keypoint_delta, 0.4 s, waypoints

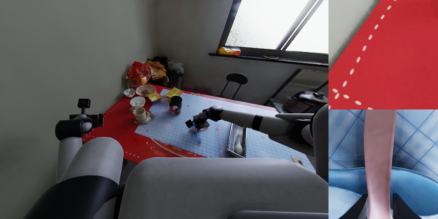R 246 600 410, 0 100 0, -32 0 95, 17. L -406 427 352, -32 63 70, 95 22 24, 89. Base. Camera 627, 0 71 71, 100 0 0

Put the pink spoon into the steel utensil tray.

R495494498492501517502500485 L500500500500500500500500500
